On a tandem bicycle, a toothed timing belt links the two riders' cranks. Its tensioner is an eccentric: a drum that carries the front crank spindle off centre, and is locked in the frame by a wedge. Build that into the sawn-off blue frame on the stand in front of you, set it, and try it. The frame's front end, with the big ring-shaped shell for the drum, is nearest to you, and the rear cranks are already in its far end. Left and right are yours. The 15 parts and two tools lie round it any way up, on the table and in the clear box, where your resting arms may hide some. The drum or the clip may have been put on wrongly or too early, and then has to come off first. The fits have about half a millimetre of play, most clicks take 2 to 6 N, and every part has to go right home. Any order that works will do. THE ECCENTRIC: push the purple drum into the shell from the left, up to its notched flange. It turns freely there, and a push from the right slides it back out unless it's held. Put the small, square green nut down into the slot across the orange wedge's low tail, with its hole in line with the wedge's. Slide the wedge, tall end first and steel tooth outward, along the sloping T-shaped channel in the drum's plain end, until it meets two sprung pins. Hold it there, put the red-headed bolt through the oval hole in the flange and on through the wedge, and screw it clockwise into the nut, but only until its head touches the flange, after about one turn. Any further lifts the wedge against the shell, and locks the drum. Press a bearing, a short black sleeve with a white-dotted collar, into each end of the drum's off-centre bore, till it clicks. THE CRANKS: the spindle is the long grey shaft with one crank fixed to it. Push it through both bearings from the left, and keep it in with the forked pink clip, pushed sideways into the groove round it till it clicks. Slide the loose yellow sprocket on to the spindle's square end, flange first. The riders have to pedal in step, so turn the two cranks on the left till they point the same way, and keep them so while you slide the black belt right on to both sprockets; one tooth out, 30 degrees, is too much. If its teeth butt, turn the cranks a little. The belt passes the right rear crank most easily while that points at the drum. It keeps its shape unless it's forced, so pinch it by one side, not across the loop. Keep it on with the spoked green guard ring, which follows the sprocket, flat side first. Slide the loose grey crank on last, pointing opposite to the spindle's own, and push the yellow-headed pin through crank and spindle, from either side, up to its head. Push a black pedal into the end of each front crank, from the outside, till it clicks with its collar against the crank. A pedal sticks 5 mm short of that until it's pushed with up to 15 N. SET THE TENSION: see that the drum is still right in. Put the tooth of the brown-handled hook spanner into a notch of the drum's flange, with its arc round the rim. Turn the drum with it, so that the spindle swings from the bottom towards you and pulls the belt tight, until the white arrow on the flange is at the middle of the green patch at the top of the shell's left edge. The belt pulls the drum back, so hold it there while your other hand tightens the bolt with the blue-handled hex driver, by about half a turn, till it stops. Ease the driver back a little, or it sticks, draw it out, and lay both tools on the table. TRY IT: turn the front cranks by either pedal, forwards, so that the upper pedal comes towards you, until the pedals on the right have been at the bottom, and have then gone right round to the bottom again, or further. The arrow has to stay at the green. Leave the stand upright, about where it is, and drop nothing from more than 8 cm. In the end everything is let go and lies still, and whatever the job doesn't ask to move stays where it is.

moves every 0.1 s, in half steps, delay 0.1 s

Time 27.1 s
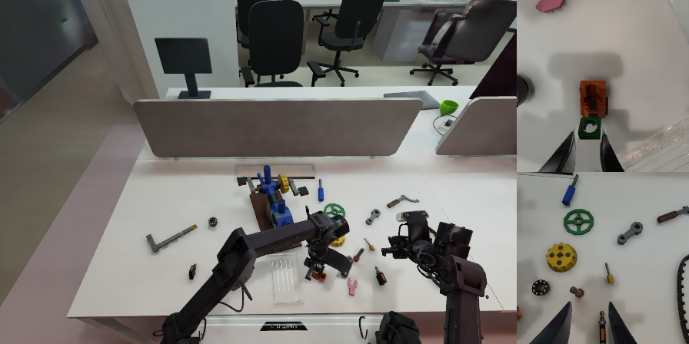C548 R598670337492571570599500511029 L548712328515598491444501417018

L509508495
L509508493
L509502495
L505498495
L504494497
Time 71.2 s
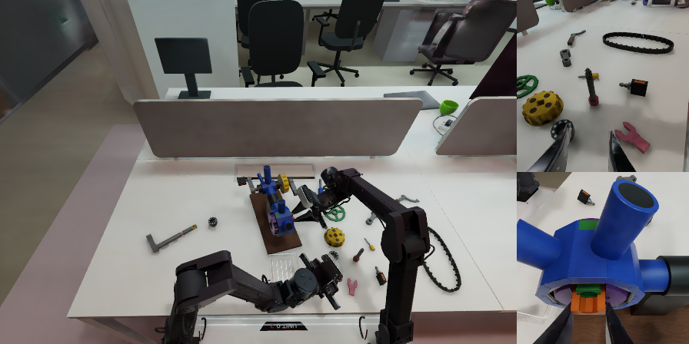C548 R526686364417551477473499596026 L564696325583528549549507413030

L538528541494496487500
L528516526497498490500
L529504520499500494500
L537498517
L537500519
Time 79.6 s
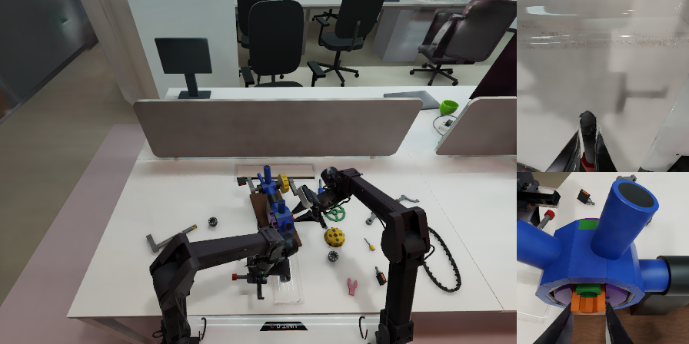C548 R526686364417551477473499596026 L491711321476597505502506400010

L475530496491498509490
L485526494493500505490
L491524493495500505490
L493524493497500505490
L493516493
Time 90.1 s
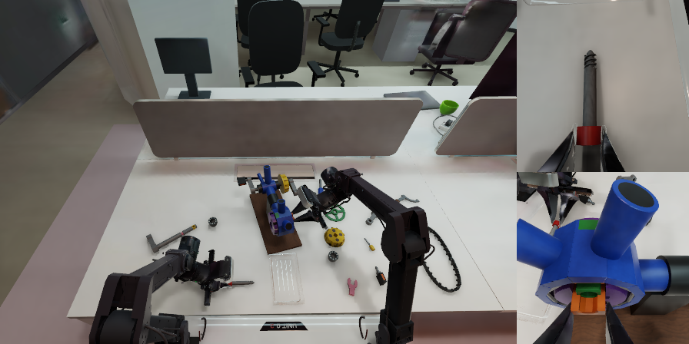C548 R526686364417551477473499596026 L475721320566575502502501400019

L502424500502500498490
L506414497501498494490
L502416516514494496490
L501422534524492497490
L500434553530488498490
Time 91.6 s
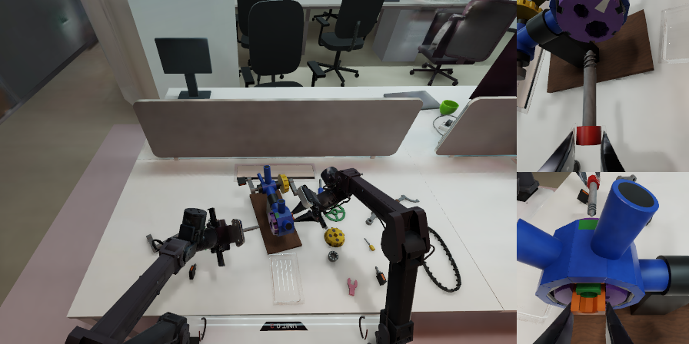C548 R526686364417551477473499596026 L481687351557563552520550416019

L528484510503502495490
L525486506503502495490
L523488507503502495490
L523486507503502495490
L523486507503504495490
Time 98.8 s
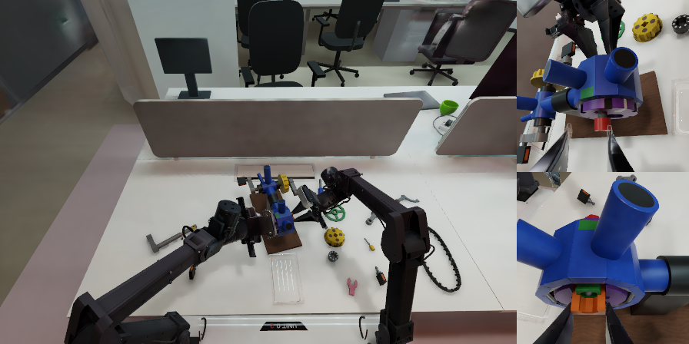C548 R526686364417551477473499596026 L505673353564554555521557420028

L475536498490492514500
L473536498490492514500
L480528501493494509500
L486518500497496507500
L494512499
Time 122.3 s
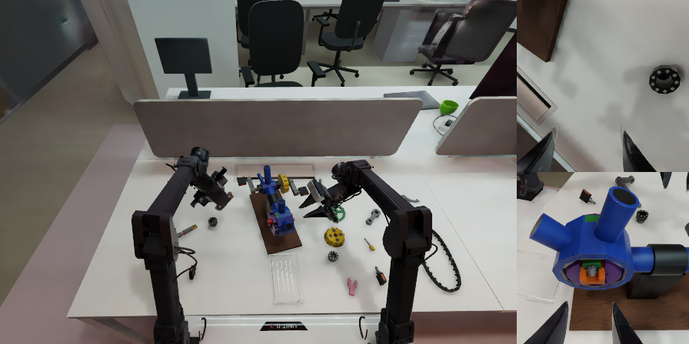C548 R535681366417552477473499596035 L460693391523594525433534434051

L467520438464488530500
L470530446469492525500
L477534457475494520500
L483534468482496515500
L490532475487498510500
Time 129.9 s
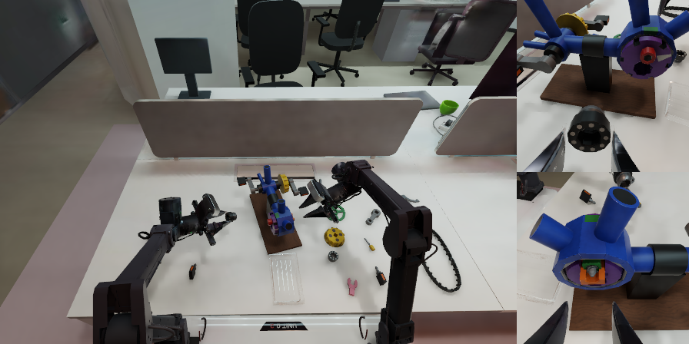C548 R535681366417552477473499596035 L475681361581537545548503412034

L522480458494506456490
L526486458490510459490
L528492459488514461490
L536500472485516464490
L542508482481518466490
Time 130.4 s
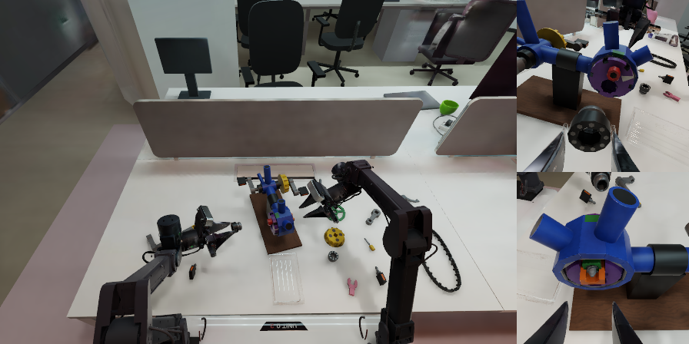C548 R535681366417552477473499596035 L481682352591515539542477412034

L551514503484516472490
L555518518487514478490
L545514520491508483490
L538506523496502488490
L535504521501500492490
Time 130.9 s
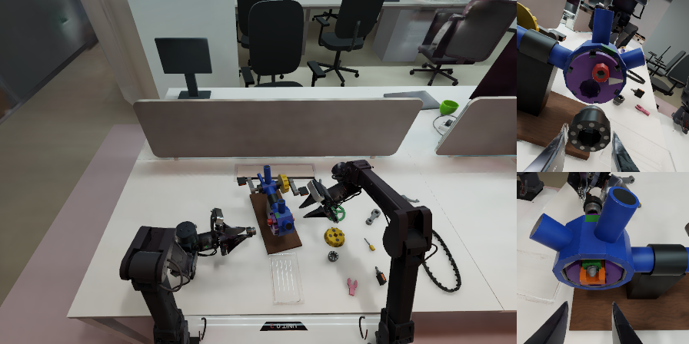C548 R535681366417552477473499596035 L492689353596504527526456414034

L531506522501500494490
L522504515
L520496511
L518492510506498497490
L518492510506498499490
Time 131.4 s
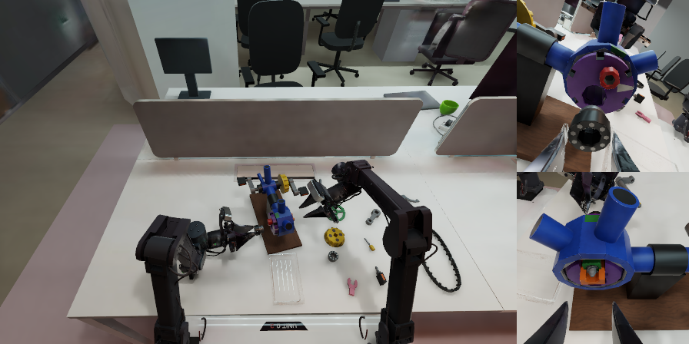C548 R535681366417552477473499596035 L498691356596501527524453415034

L515492508
L515492508
L513492506
L513492506506500499490
L509492505506500499490
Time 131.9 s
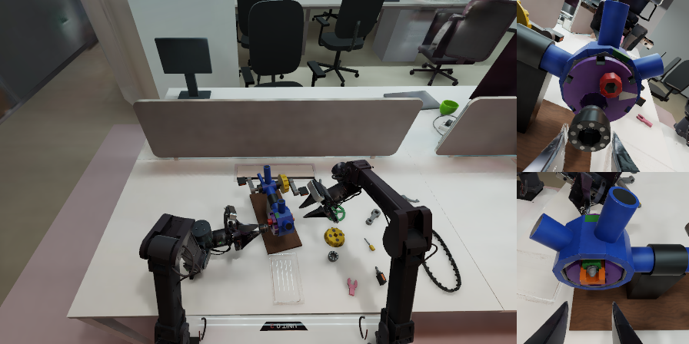C548 R535681366417552477473499596035 L502691357596501527524452415034

L503494504
L501494504
L501494504
L500494502
L500494502
L500494502
L500496502
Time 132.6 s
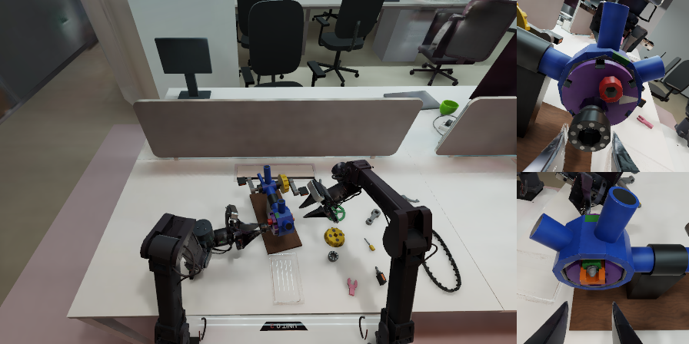C548 R535681366417552477473499596035 L503691357596501527524453415034

hold
hold
hold
hold
L506500501
L510500503500500498490
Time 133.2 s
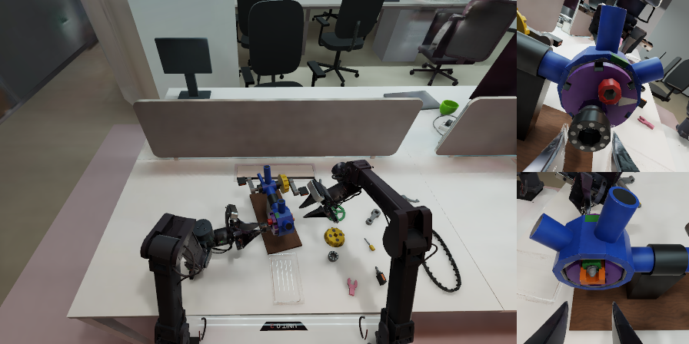C548 R535681366417552477473499596035 L503690358596500527524454414034

L510500503
L506500501
L506498501
L506500501
L507500503
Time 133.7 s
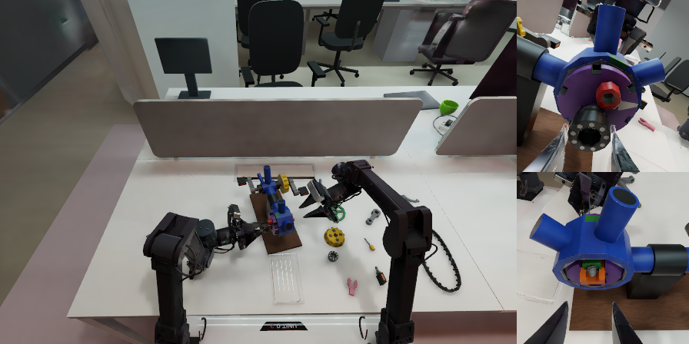C548 R535681366417552477473499596035 L505690358596499527524455414034

L509500505
L511500504
L513500504
L508498503
L506498501
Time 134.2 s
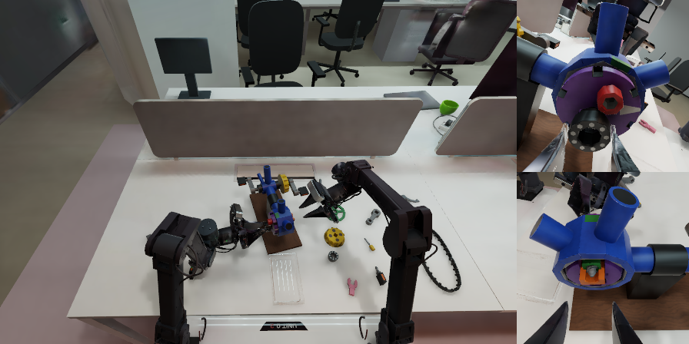C548 R535681366417552477473499596035 L507690359596500527524455414034

hold
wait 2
L506498501
L513498504
L513498504
L506498501
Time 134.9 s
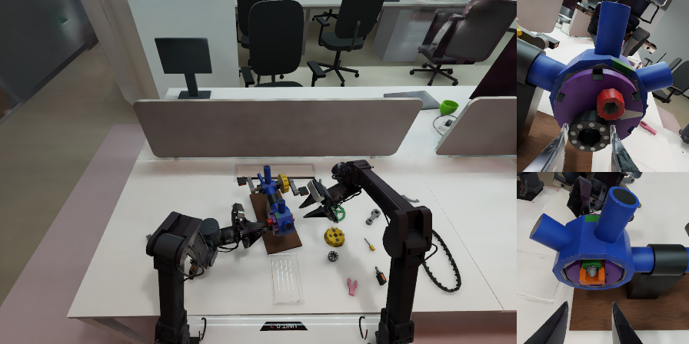C548 R535681366417552477473499596035 L509690359596500527524454414034

L504500501
L504500501
L504498501
L504498501
L504500501
L504500501
L504500501
L504498501
L504498501
L504500501
L504500501
L504498501
L502500502
L500500500
L500498500500500500514
L500500500500500500511
L500500500500500500510
hold
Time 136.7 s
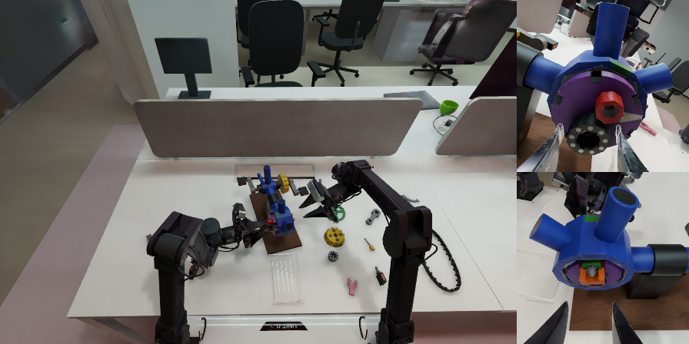C548 R535681366417552477473499596035 L509690359596500527524455414043

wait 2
L483502494
L472502490
L470498490
L476494491
L480496491
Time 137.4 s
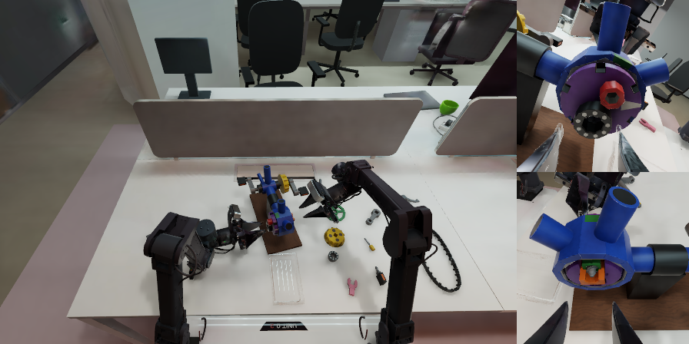C548 R535681366417552477473499596035 L505691358596500528524454415044

L483498492
L485498492
L485496492
L485496492
L485496494
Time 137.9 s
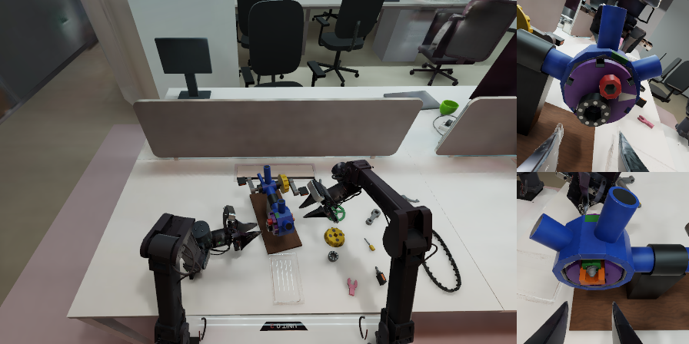C548 R535681366417552477473499596035 L501690357596500527524454415044

L491498495
L497498496
L499498496
hold
hold
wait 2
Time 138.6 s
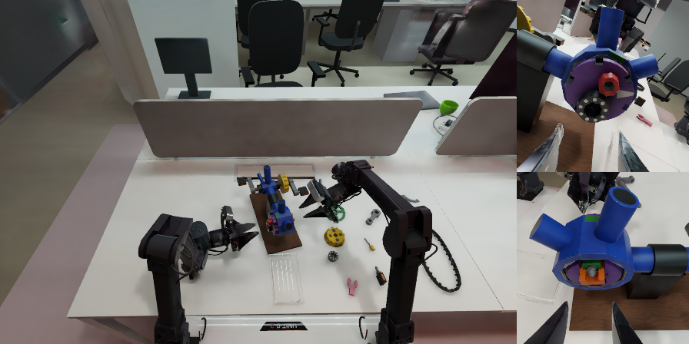C548 R535681366417552477473499596035 L500690356596500527524454414044

hold
hold
L487494492507498503491
L471488484513498506491
L461488485520494513494
L460492488525490519500
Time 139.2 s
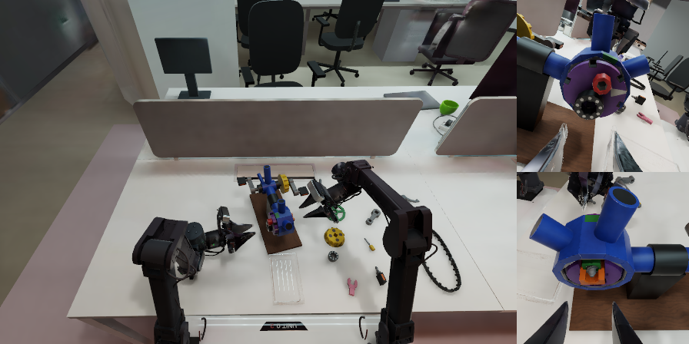C548 R535681366417552477473499596035 L496688355596500528526460412036

L452502503526486523500
L445514514522484527500
L439526527514482528500
L436532534506482529500
L450530530502484524500
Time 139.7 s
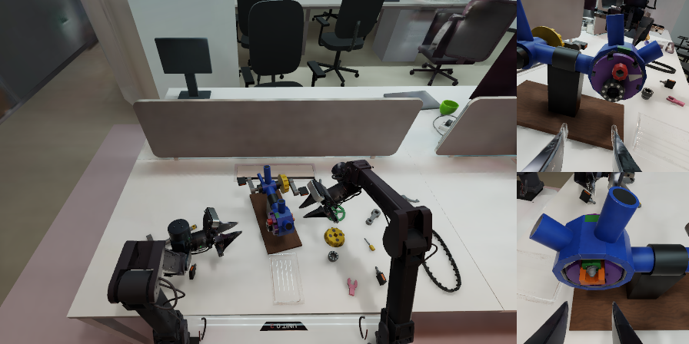C548 R535681366417552477473499596035 L483688357591511541542481411036

L449530526495486521500
L441532527491486522500
L438530529489486522500
L436530520483488521500
L431528514477490520500
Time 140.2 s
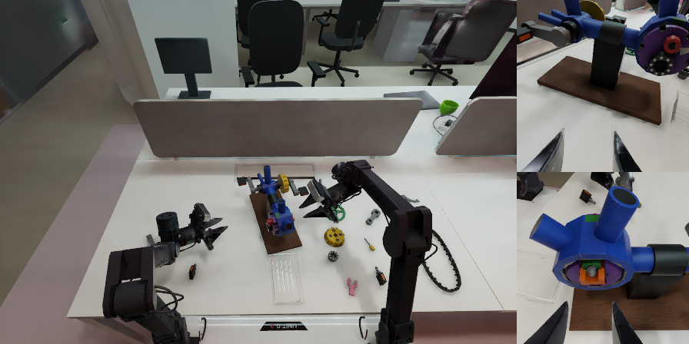C548 R535681366417552477473499596035 L470694365581528551556486418036

L444522506478492515500
L444520492473494512500
L435516485470496513500
L445512484473498510500
L450508473475502510500
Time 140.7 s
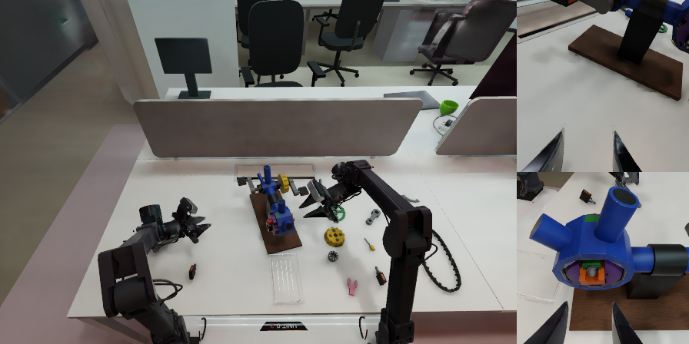C548 R535681366417552477473499596035 L454697367573546551564480426036

L442502466477502509500
L436496465479502511500
L440500464484506513500
L438502465488510512500
L434504465492510511500
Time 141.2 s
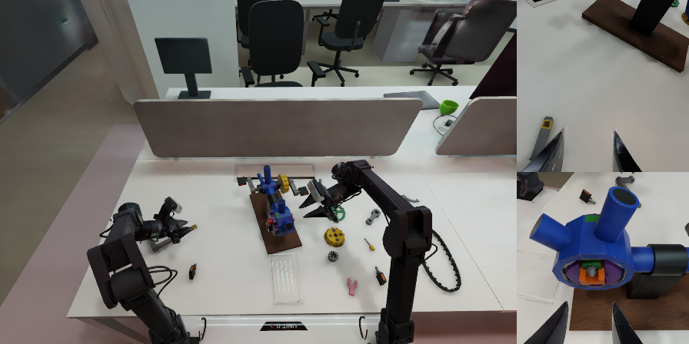C548 R535681366417552477473499596035 L438696362567560544566478428036

L435510469496510513500
L433514473500512514500
L434518475500512514500
L436524477502512512500
L439528481504512512500
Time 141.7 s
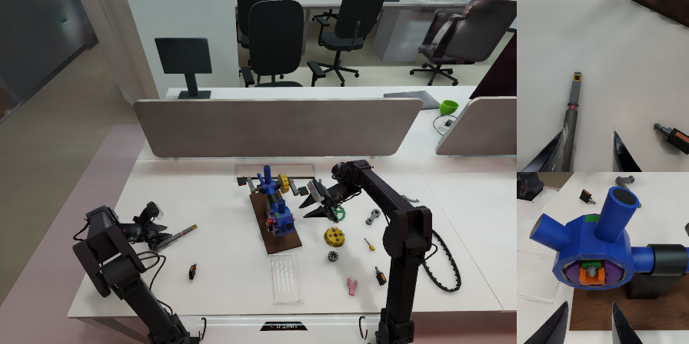C548 R535681366417552477473499596035 L420699358561568540564486425036

L441528482504512512500
L468516487501508508500
L478516489501506504500
L478520491501506504500
L470522490501504504500
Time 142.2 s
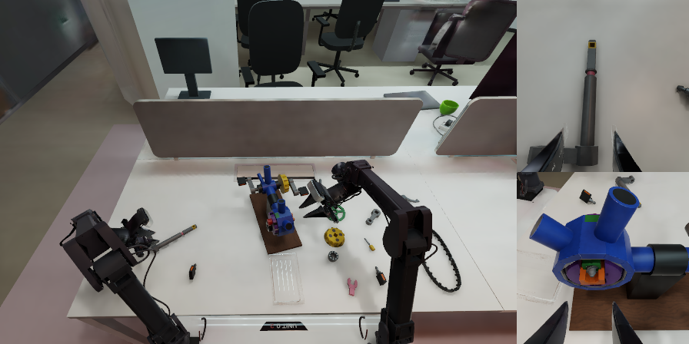C548 R535681366417552477473499596035 L409705355557572539561495421036

L477518493501504504500
L489510496
L504510499
L512512500
L516514502
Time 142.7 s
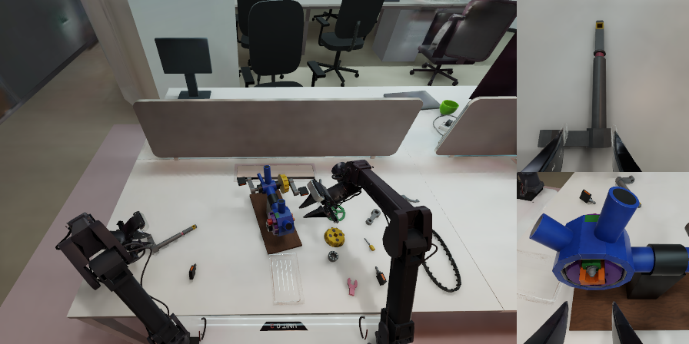C548 R535681366417552477473499596035 L404709355554574539559499420036

L516514502
L516512502
L516514502
L514510502
L512504500
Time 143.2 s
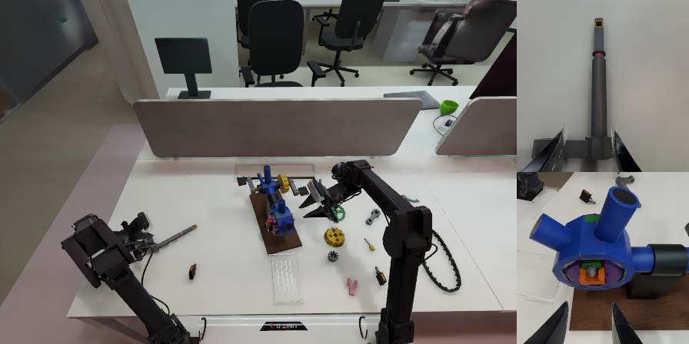C548 R535681366417552477473499596035 L406712356554574539559500419036

L512500496
L511500494
L510500497
L510498497
L510498497
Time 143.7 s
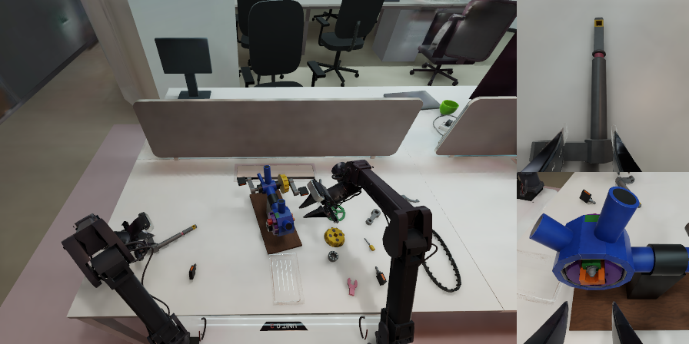C548 R535681366417552477473499596035 L406712356555574539559499419036

L506498499
hold
hold
hold
L511512506
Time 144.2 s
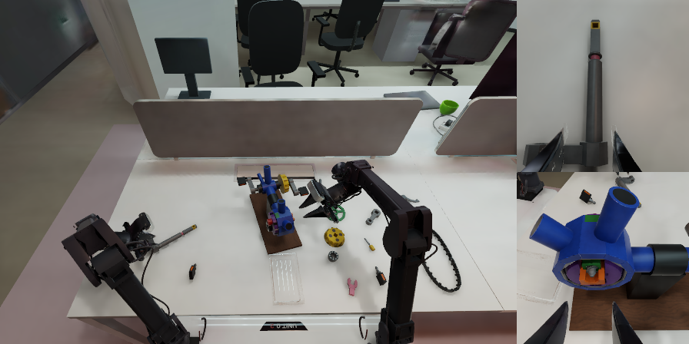C548 R535681366417552477473499596035 L407712356556574538559497419036

L520524511502500500500
L522528513
L514520512
L508516511
L507514509
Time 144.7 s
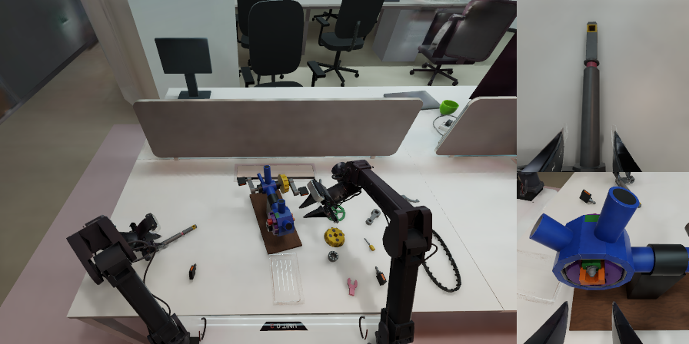C548 R535681366417552477473499596035 L411716358556573538559497419036

L507514509
L507514507
L507514507
L507514507
L507510507
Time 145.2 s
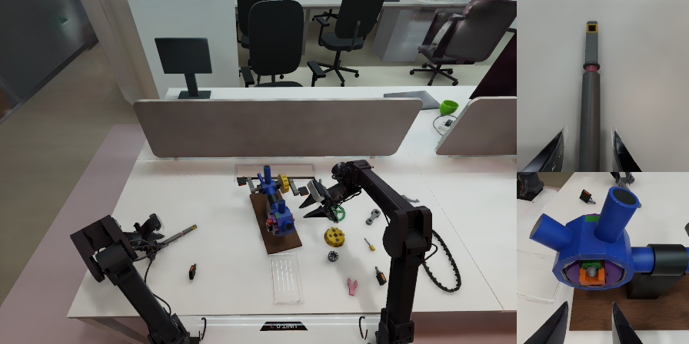C548 R535681366417552477473499596035 L413719360556573538559497419036

L503506504
hold
L498502500502500502464
L498502500500500500464
L498500500500500500477
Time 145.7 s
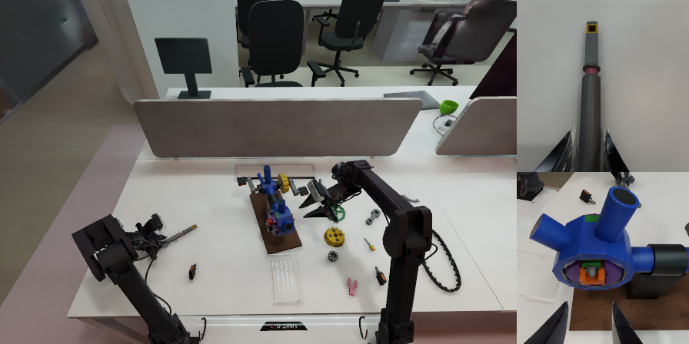C548 R535681366417552477473499596035 L414720360556573538559497419020

L498500500500500500483
L498500500502500502483
L498500500502500502483
hold
hold
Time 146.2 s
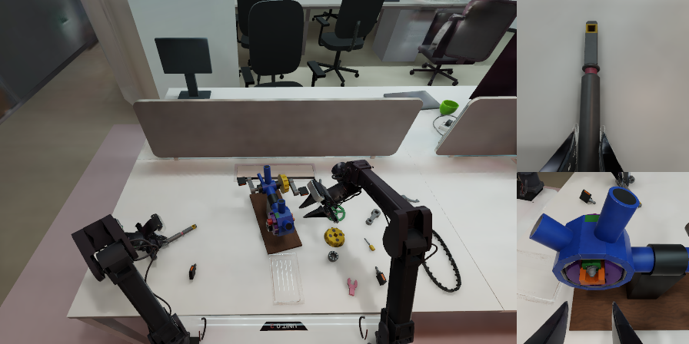C548 R535681366417552477473499596035 L414720360556573539559497419017

hold
hold
L500476498
L500452500
L506426497498502498490
L514418496
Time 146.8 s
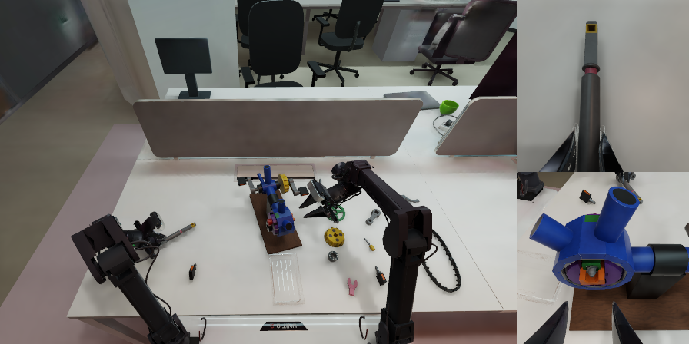C548 R535681366417552477473499596035 L414715360555573539559498419017

L544420485490508489490
L568424480486514486490
L581442474483516482490
L581456474483516482490
L573468477484516484490
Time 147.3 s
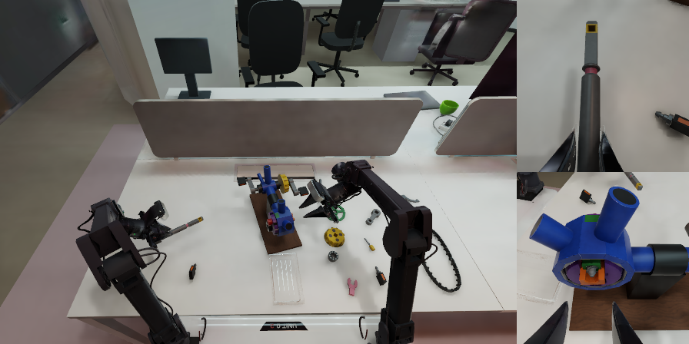C548 R535681366417552477473499596035 L425700357563572528552488415017

L576470481486516484490
L580472480484516484490
L578472480484514484490
L578476480482512485490
L580478480482512485490
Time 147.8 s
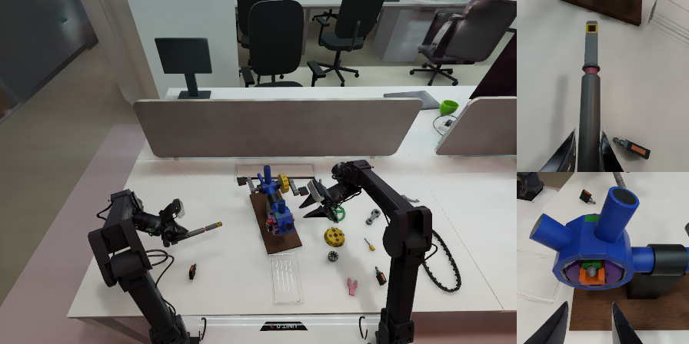C548 R535681366417552477473499596035 L442695352572569509537473411017

L578480480482512487490
L580482480482510488490
L580486482482508488490
L579488486482508490490
L572490495487504492490
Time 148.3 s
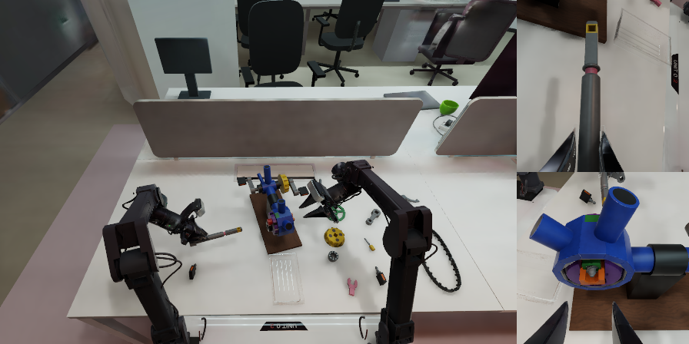C548 R535681366417552477473499596035 L459693348576564493525460412017

L561490503491500495490
L549492505493498495490
L539492504495498495490
L533492505495498495490
L529492506
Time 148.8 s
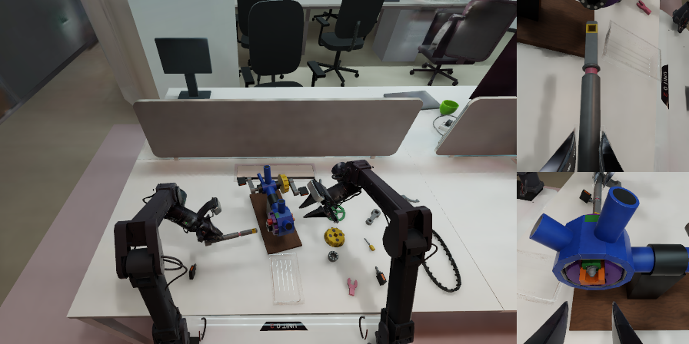C548 R535681366417552477473499596035 L471693348577563487522455413017

L525490506
L521490507
L521490507
L521490507
L521490507
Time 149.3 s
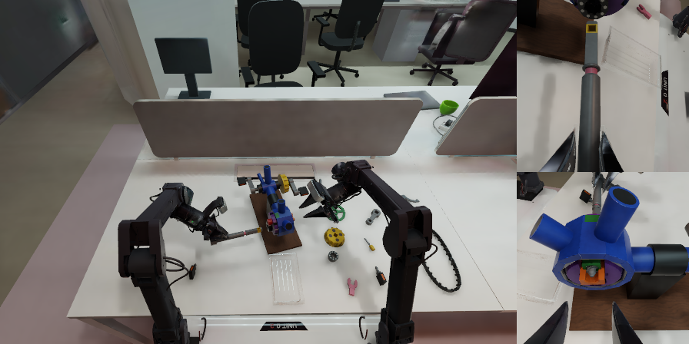C548 R535681366417552477473499596035 L475693349577563487523454414017

L515490504
L510488503
L506488501
L506490501
L506490501
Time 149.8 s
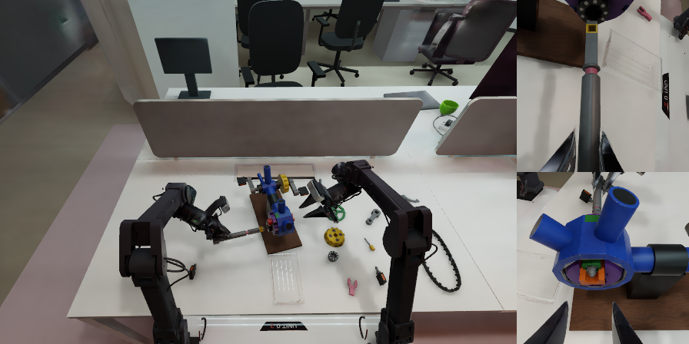C548 R535681366417552477473499596035 L477693349577563487523454414017

L506490501
L504492501
L502494500
L502496500
hold
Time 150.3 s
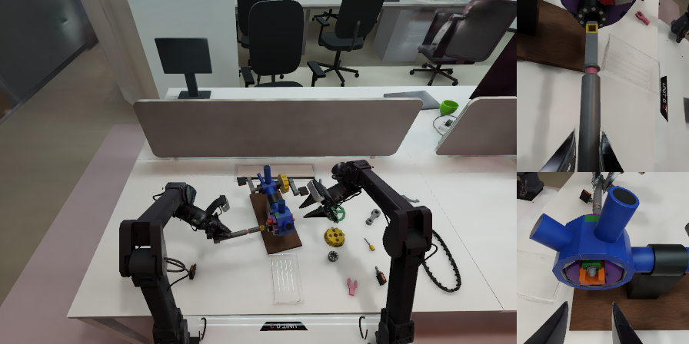C548 R535681366417552477473499596035 L477692350578561487522454414017

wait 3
L504500501502500502490
L508502503
L510502503
L510506503501500504490
L507504503
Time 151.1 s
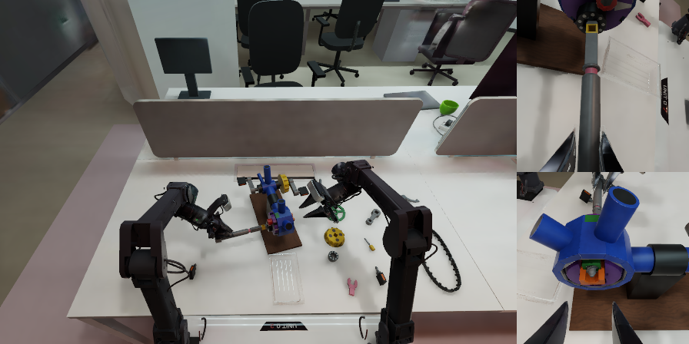C548 R535681366417552477473499596035 L479691350578562488523454414017

L505506503
L502506502
L503506504
L507504503
L511504504
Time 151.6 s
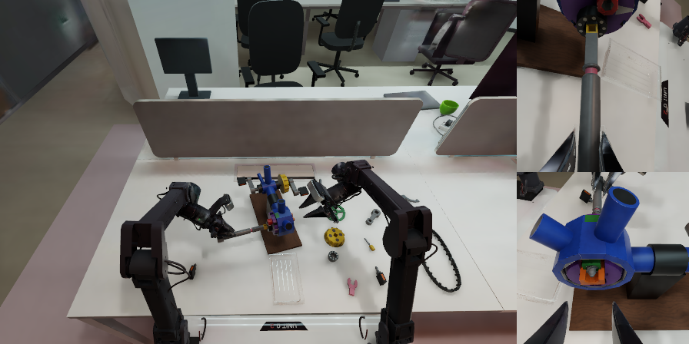C548 R535681366417552477473499596035 L481691351578562488523454414017

L513504506
L513504508
L507502507
L503502504
L500504502
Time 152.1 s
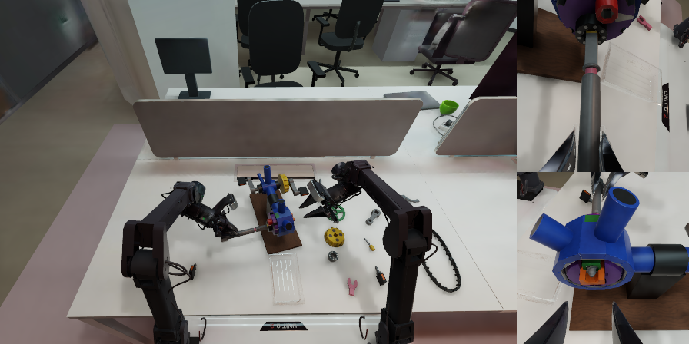C548 R535681366417552477473499596035 L483691351577562488523454414017

L498504502
L498504502
L498504502
hold
hold
hold
